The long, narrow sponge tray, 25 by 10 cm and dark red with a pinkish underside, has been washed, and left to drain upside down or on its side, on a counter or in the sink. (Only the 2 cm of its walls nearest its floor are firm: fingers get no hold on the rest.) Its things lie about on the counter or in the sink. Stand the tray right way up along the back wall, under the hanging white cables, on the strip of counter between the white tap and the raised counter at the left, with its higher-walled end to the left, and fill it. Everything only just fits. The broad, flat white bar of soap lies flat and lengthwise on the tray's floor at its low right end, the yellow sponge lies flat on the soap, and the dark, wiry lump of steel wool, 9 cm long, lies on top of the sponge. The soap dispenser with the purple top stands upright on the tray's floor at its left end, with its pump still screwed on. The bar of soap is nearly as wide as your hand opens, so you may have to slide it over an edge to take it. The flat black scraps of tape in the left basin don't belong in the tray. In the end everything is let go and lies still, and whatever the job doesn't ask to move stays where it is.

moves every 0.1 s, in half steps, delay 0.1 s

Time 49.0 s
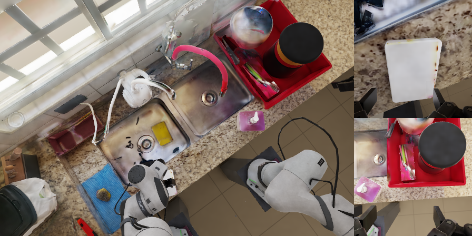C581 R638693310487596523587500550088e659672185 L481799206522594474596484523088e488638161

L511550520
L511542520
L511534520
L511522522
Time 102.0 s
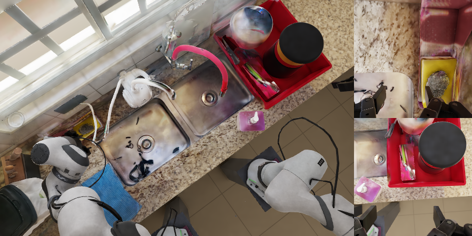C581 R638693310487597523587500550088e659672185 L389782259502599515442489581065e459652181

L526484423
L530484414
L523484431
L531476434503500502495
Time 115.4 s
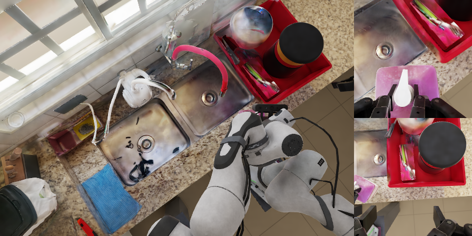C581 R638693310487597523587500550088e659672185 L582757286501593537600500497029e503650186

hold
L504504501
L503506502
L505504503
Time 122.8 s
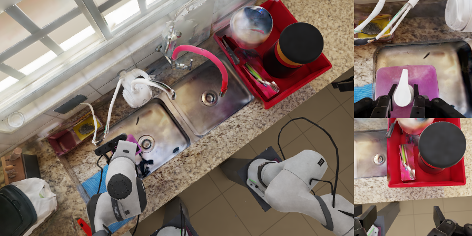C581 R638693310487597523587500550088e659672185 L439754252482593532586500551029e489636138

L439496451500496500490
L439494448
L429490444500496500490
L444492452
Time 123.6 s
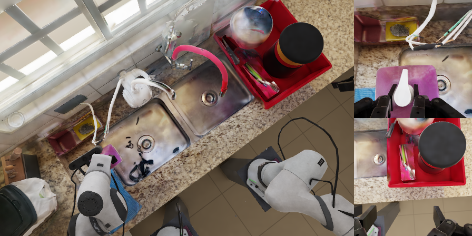C581 R638693310487597523587500550088e659672185 L418752241480592532584500554029e487636134

L443486459
L438486470
L425486475
L440492481
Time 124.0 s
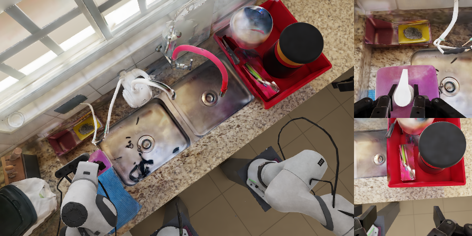C581 R638693310487597523587500550088e659672185 L407750235479592533584500554029e486636133

L437498500
L436504519496502495490
L427504532496502495490
L441506530495502497490
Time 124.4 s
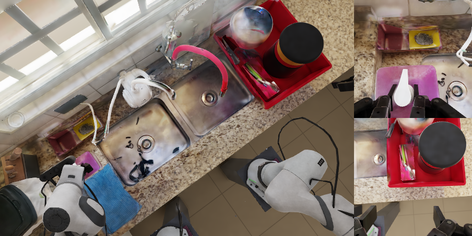C581 R638693310487597523587500550088e659672185 L396748234478592534584500554029e482636136

L441508540493502495490
L440510549493502495490
L433508558496502495490
L447508549496502495490
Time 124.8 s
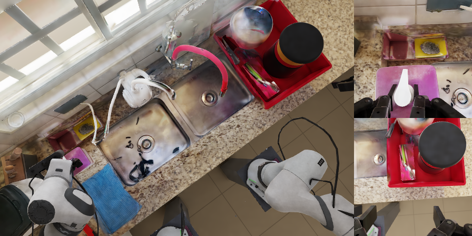C581 R638693310487597523587500550088e659672185 L386747240478592533584500554029e477637146

L445510552495502497490
L444510556496502495490
L437508563496502495490
L449508553496502495490
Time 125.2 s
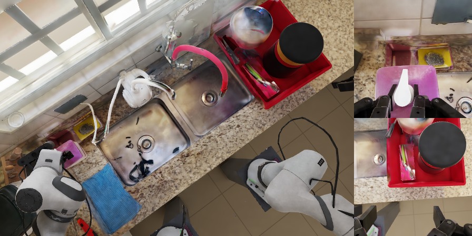C581 R638693310487597523587500550088e659672185 L377747247478592533584500554029e473639157

L445510555496502495490
L442512557496502495490
L434510561496500495490
L443510548496500495490
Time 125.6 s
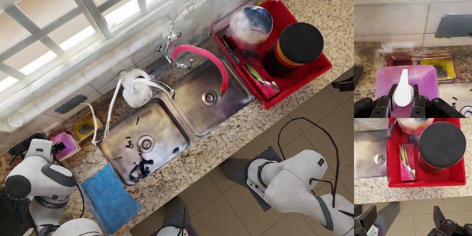C581 R638693310487597523587500550088e659672185 L369747256478592533584501554029e469642167

L441526547496500495490
L443542548497500493490
L455542537497502493490
L470558526497502493490
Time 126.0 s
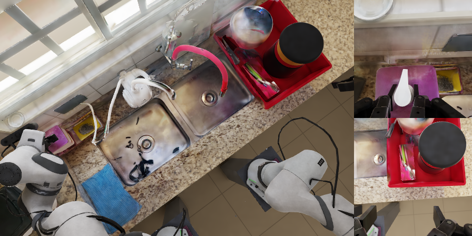C581 R638693310487597523587500550088e659672185 L361749263478592532584502554029e465647177

L484568513500502493490
L494556505500500493490
L497548501
L497540501
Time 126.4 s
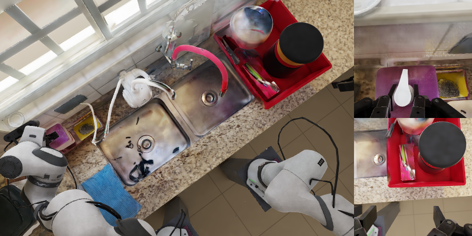C581 R638693310487597523587500550088e659672185 L358758265479593530584501553029e462652183

L497538501
L498538499
L498532499
L499528497
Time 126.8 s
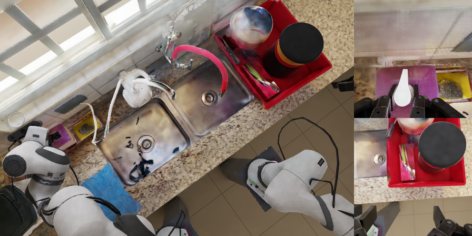C581 R638693310487597523587500550088e659672185 L358763266479593530584501554029e460654185

L499526497
L499524497
L499524497
L499526497
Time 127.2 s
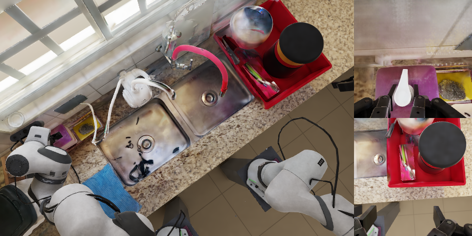C581 R638693310487597523587500550088e659672185 L358766266479593530584501554029e459655186

L501524496
L502520497
L502514497
L502508497
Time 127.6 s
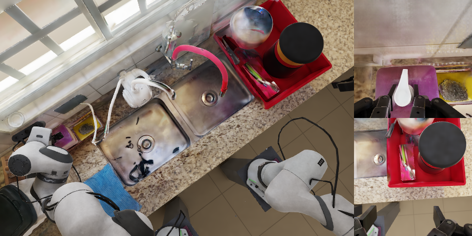C581 R638693310487597523587500550088e659672185 L357768266479593530584502554029e459656187

L502508497
L502508497
L502508497
L503508495
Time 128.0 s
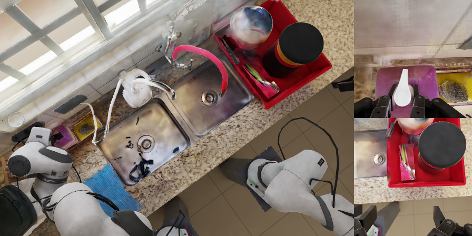C581 R638693310487597523587500550088e659672185 L357768266479593531584501554029e458656187

L505506496
L507506497
L507506497
L507506497
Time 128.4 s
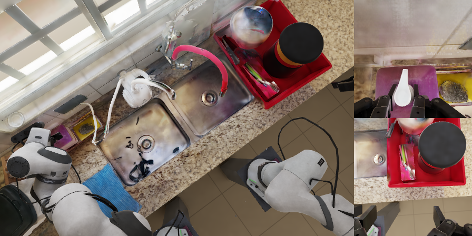C581 R638693310487597523587500550088e659672185 L357768266480593532584500554029e457656186

L507506497
L507506497
L507506497498500499530
L507506497498500499530
L507506497498500499530
L503504495498500499523
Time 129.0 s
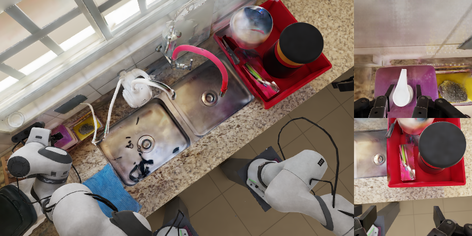C581 R638693310487597523587500550088e659672185 L357769266480593532584500554041e458656186

L499502494500500500514
L498500496
L498498496
L498498496
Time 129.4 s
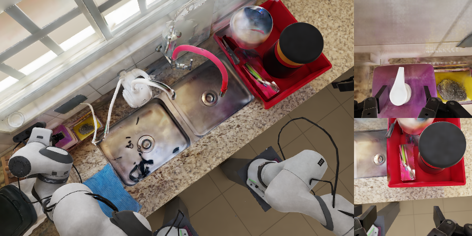C581 R638693310487597523587500550088e659672185 L358769266481593531584499554060e458656186

L497498498
L497498498
L498498499
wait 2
L509456487
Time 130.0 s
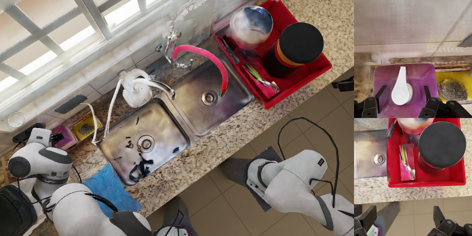C581 R638693310487597523587500550088e659672185 L358769265481593532584499554060e458655186

L519414472
L538382456500500500528
L558366440497500498528
L576364431498498496526
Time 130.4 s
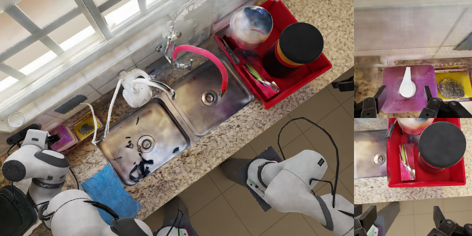C581 R638693310487597523587500550088e659672185 L358759263479592533585501553067e461651181

L586370428497498493516
L572414445497498493507
L553456461497496493500
L535490478496496495500
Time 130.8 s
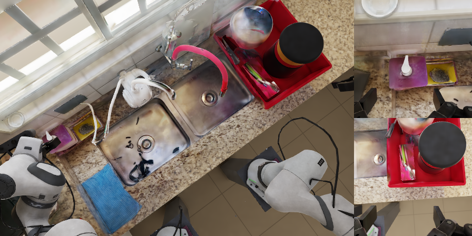C581 R638693310487597523587500550088e659672185 L366740255480592534585500552088e468642167

L521510488495496497500
L512512494494496498500
L507508497496496499500
hold
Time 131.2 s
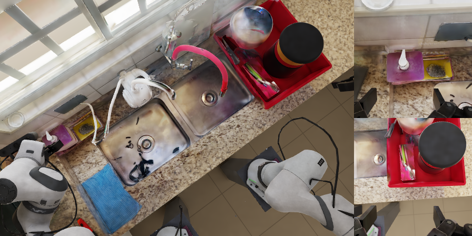C581 R638693310487597523587500550088e659672185 L369740253481592533585499553088e470641163

hold
hold
hold
hold
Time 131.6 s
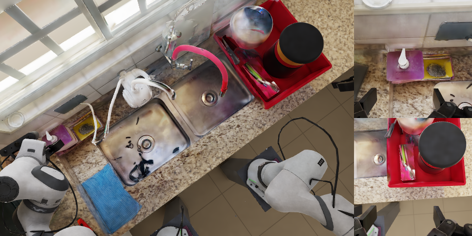C581 R638693310487597523587500550088e659672185 L369740253480593532584500554088e470641163

hold
hold
hold
hold
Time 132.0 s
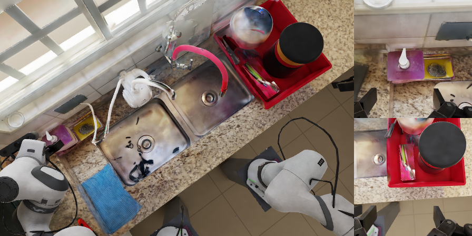C581 R638693310487597523587500550088e659672185 L369740253480593532584500554088e470641163

hold
hold
hold
hold
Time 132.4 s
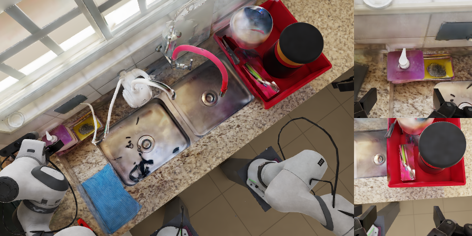C581 R638693310487597523587500550088e659672185 L369740253480593532584500554088e470641163

hold
hold
hold
hold
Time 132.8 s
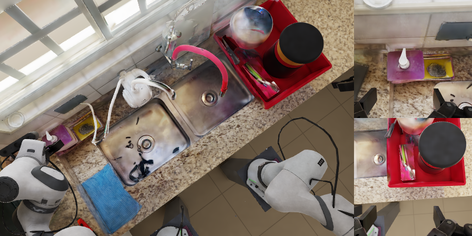C581 R638693310487597523587500550088e659672185 L369740253480593532584500554088e470641163

done
